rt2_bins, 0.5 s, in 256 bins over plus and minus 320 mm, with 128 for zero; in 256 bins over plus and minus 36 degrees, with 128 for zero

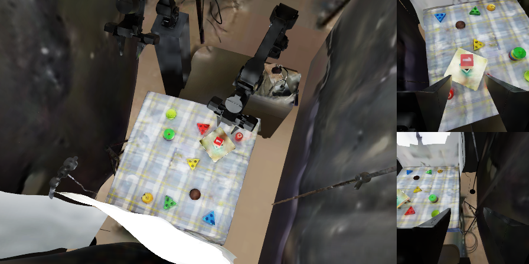R 351 -251 279, 76 1 -65, 1 -100 -1, 54. L 465 155 149, 56 -13 -82, -21 -98 1, 54. Camera 853 177 1327, -28 -9 -96, -32 95 0

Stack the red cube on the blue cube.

1 128 128 128 128 128 128 94 128 128 128 128 128 128 95
